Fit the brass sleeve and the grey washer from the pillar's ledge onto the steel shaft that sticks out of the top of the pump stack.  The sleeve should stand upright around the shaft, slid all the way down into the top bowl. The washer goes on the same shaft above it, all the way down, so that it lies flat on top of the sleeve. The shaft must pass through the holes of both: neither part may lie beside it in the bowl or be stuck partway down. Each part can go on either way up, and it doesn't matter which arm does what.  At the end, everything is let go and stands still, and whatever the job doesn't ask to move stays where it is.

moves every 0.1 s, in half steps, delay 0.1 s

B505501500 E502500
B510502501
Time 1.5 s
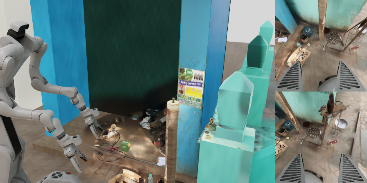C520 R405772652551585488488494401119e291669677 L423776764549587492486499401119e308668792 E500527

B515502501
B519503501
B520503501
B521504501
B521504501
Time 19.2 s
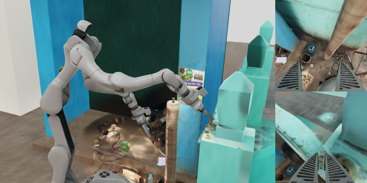C520 R605683647570571508518494402020e470627638 L524776771549587494491499400119e407668793 E500527

R482448524500496498500
R456454545500492500500
R437456558500488500500
R419460578500484500500
R408464591500482502500
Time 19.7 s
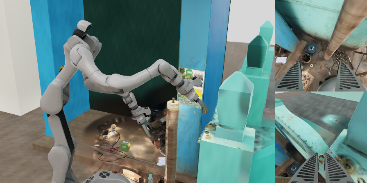C520 R596669656571570512523494403020e468628634 L524776771549587494491499400119e407668793 E500527

R412472611500478502500e483516488
R422478628500474502500e491504489
R438478625498474500500
R448474630500474498500
R454478643500472498500
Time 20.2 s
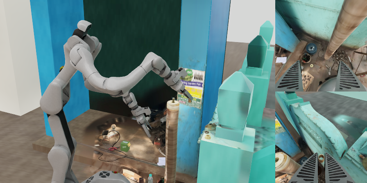C520 R577664683566571526541494409020e465632634 L524776771549587494491499400119e407668793 E500527

R458480645500472498500
R460480645502474498500
R462480642502476498500e525486532
R463486632502480498500e523486532
R475480615502488496500
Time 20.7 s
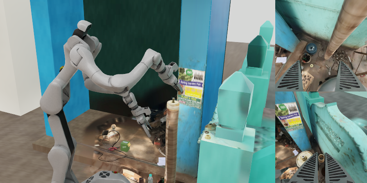C520 R566663719558571539561494421020e470631642 L524776771549587494491499400119e407668793 E500527

R477492597502494498500
R476506587e511498527
R482520560e504496502
R495512533
R501508514
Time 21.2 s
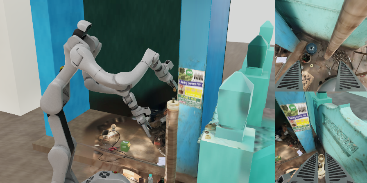C520 R561666735557571541563494422020e472631647 L524776771549587494491499400119e407668793 E500527

R499510510
R497506508e502486480
R497500506e504484480
R506484499
R502488504
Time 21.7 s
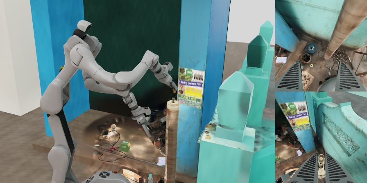C520 R561669736558571541563494422020e472630645 L524776771549587494491499400119e407668793 E500527

R501490506
R501490506
R499494506
R498496504
R498496504
R498496504
R498496504
R498496504
R500496504
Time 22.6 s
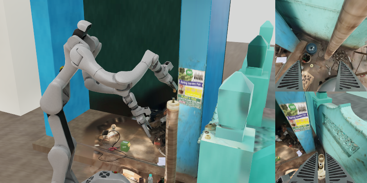C520 R561668736558570541563494422020e472630645 L524776771549587494491499400119e407668793 E500527

hold
hold
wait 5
R496510498
R494520497
R491536495
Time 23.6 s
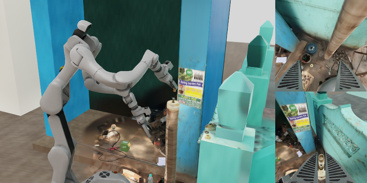C520 R561667737558570542563494422020e472630645 L524776771549587494491499400119e407668793 E500527

R491546493e487504473
R493548495e487502473
R503532492
R506522495
R500522498
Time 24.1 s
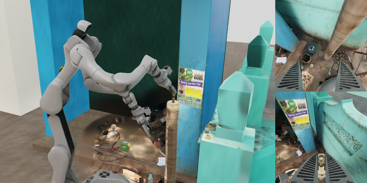C520 R560676736558570542563494422020e469632641 L524776771549587494491499400119e407668793 E500527

R500520498
R500518496
R499520494
R499520494
R498520496
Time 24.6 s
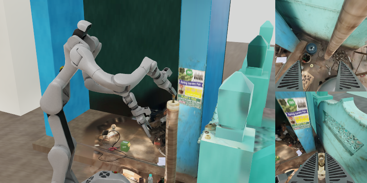C520 R560679736558570542563494423020e468633641 L524776771549587494491499400119e407668793 E500527

R500518496e497498492
R500514496e499496492
R497514494
R495514492
R495514492
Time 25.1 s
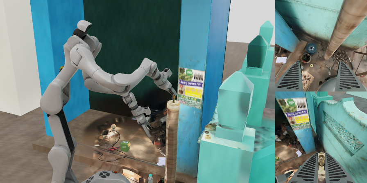C520 R561680737558569542563494422020e468632640 L524776771549587494491499400119e407668793 E500527

R495514492
R495514494
R495514494
R493514495
R495510494
R495504494
R495500494
R495496494
R498498496
hold
R500502496
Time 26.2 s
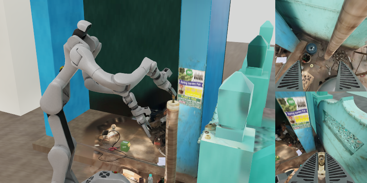C520 R560679736558570542563494422020e468632640 L524776771549587494491499400119e407668793 E500527

R500506496
R500508498
R500512498
R500514498
R500516498
R498514496
R498512496
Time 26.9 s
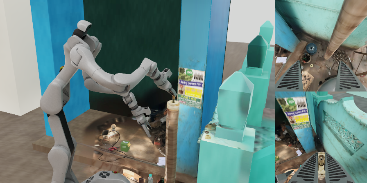C520 R560680736558570542563494422020e468632640 L524776771549587494491499400119e407668793 E500527

R498510496
R498508498
R498508498
R498508498
R498508498
R498508498
R498506498
R500504498
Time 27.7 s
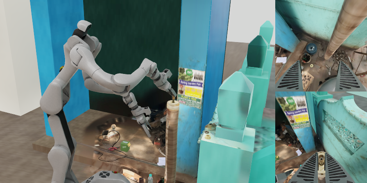C520 R560681736558570542563494422020e468633640 L524776771549587494491499400119e407668793 E500527

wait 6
R500510500
R500520500
R500526500
R502530500
R502530500
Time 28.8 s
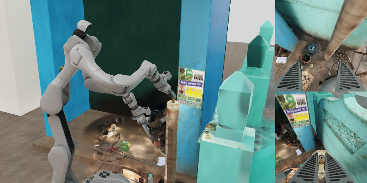C520 R560685736558570542563494423020e467634639 L524776771549587494491499400119e407668793 E500527

R500528500
R500520500
R502514500
R502508500
hold
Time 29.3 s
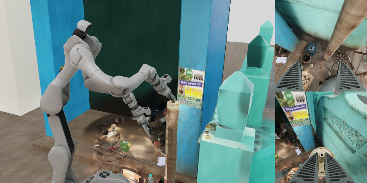C520 R560690736558570542563494423020e465636639 L524776771549587494491499400119e407668793 E500527

hold
hold
R502500500500500500514
R500500500500500500512
R500500500500500500508
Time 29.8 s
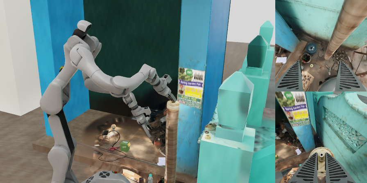C520 R560691736558570542563494423027e465636639 L524776771549587494491499400119e407668793 E500527

hold
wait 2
R500488500
R500478500
R500454502
R504436502
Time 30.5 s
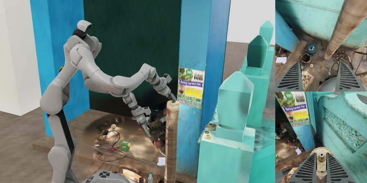C520 R559689736558571541563494422031e466635639 L524776771549587494491499400119e407668793 E500527

R504440500
R504452496
R505464467500502498500
R512468441500506498500
R515478404500512500500
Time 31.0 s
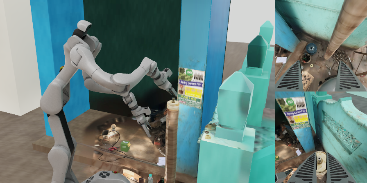C520 R561677730559570541561494421031e466631635 L524776771549587494491499400119e407668793 E500527

R516486380500514500500
R512496356498516502500
R509500348500516502500
R509504344500516502500
R509506340498516500500
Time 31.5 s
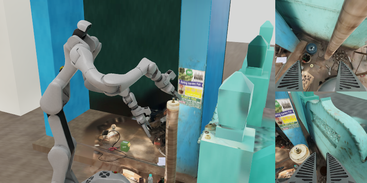C520 R564675701563570534552495415031e458628621 L524776771549587494491499400119e407668793 E500527

R511504340498518500500
R509504340500518500500e439486450
R509506340500516500500e439488456
R505518341498516502500
R509516340498518502500
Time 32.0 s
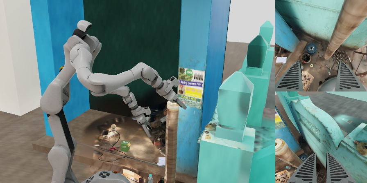C520 R566675663567570525540494409031e444623607 L524776771549587494491499400119e407668793 E500527

R517508342500520500500
R523508347500518500500
R528508355500518500500
R530508378500516500500e507510505
R536504398500514498500e517514512
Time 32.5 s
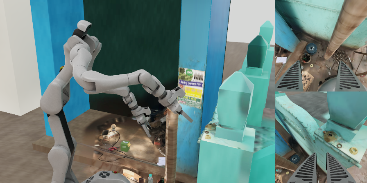C520 R571678627570570515526494404031e437619603 L524776771549587494491499400119e407668793 E500527

R528520433502510502500
R529518449500508502500
R529498469500506498500
R525494486
R514496495
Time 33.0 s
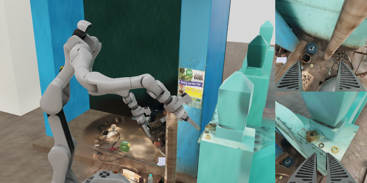C520 R577681612570571509519493402031e441621605 L524776771549587494491499400119e407668793 E500527

R508494501
R506492503
R506494501
R504494502
R504494502
R504494504
R504494504
R504494504
R504494502
R504494504
R502498502
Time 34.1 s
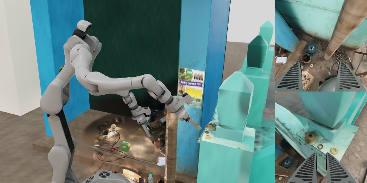C520 R578681611571570509519494402031e443622606 L524776771549587494491499400119e407668793 E500527

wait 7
R511500505
R519502506500498500500
R537510512500494500500
R554512517502490500500
R558512520502490500500
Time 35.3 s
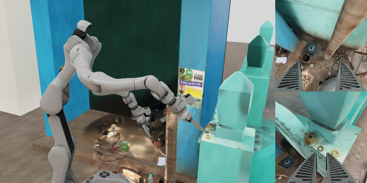C520 R582683612570571511522493403031e447622609 L524776771549587494491499400119e407668793 E500527

R554512517502492498500
R538514514
R523516508
R511516505
R506516501
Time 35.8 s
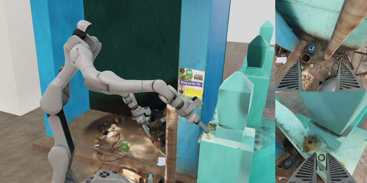C520 R592687615570570515526494404031e456623616 L524776771549587494491499400119e407668793 E500527

R502512500
R500508500
R498506498
R498506498
R498506498498498500495
R498508498498498500495
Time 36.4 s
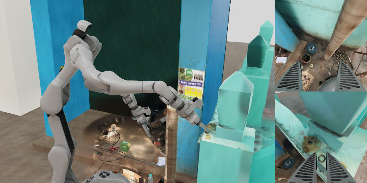C520 R592689616570570515526494404030e457623617 L524776771549587494491499400119e407668793 E500527

R498506496500500502490
R498506496500500502490
R498504498500500500490
R498504498500500500490
R498504498500500502495
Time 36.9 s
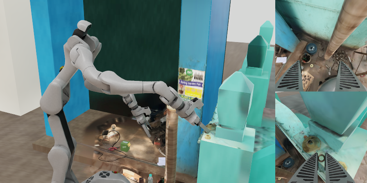C520 R592689616570570515527494404022e457623617 L524776771549587494491499400119e407668793 E500527

R498504498500500502495
R498504498500500500495
R498504498500500500505
R498504496
R498504496
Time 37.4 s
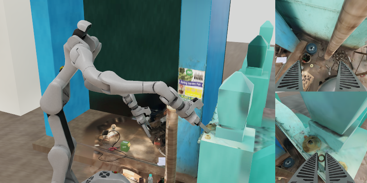C520 R592689616570570516527494404022e457623617 L524776771549587494491499400119e407668793 E500527

R498504496
R498504496
R498504496
R498504498
R498504498
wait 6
R498494500
R496484500
R498468502
R501452506
R493450515
R484456522
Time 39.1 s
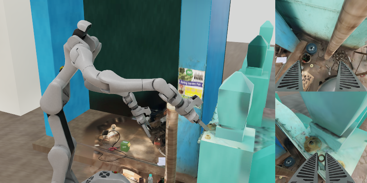C520 R591684616569570515527494404022e456622615 L524776771549587494491499400119e407668793 E500527

R458472538500494500500
R435484553500490502500
R424492564498488502500
R424498570498488500500
R431502597500486500500e456518484
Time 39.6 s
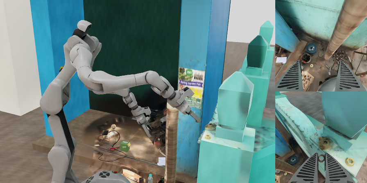C520 R579677628569570520533494406022e446621608 L524776771549587494491499400119e407668793 E500527

R437504619500486502500e474524499
R443514640500484504500
R456508649500482502500
R473496653502482500500
R479492655502482500500
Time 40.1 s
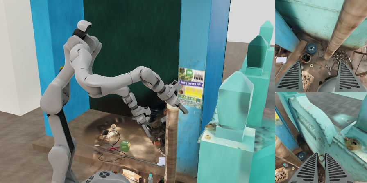C520 R567677657566570527544493411022e442626608 L524776771549587494491499400119e407668793 E500527

R483490656502484500500
R488488660502484500500
R490488662502482500500
R490486660502482500500
R489484658502484500500
